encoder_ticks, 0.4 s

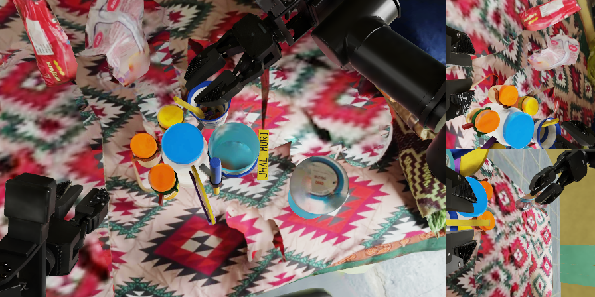R joints -69 -27 75 -48 -48 -7 82, 509 -28 227, -28 87 -40, 96 27 -9, 24. L joints -118 87 -137 -150 97 24 46, 367 187 229, 67 -23 -71, -41 -91 -10, 17. Camera 158 6 865, 34 -8 -94, -23 -97 0
1267,1741,2900,1498,1505,1973,2979,24,704,3032,492,339,3149,2323,2571,17

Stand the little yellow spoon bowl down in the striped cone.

1260,1729,2893,1525,1501,1959,3011,24,704,3032,492,339,3149,2323,2571,17
